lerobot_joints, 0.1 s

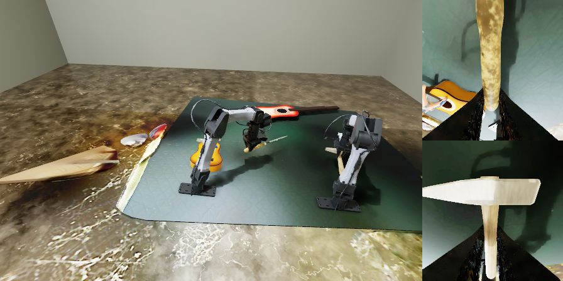R joints -14 97 73 -66 0 -2, 290 -434 88, 0 -1 -100, -22 -97 1, 21. L joints -50 109 97 -77 -6 4, 248 93 127, 10 6 -99, -81 -57 -12, 24. Camera -812 170 914, 81 11 -57, 14 -99 0
{"right_j1.pos": -14.3, "right_j2.pos": 96.7, "right_j3.pos": 73.2, "right_j4.pos": -66.3, "right_j5.pos": 0.3, "right_j6.pos": -2.1, "right_grip.pos": 22, "left_j1.pos": -50.4, "left_j2.pos": 109.3, "left_j3.pos": 97.3, "left_j4.pos": -76.9, "left_j5.pos": -6.5, "left_j6.pos": 4.0, "left_grip.pos": 25}

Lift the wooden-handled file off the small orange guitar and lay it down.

{"right_j1.pos": -20.3, "right_j2.pos": 103.7, "right_j3.pos": 78.6, "right_j4.pos": -65.2, "right_j5.pos": 0.2, "right_j6.pos": -12.1, "right_grip.pos": 0, "left_j1.pos": -55.9, "left_j2.pos": 113.4, "left_j3.pos": 102.1, "left_j4.pos": -80.9, "left_j5.pos": -9.1, "left_j6.pos": -7.0, "left_grip.pos": 0}
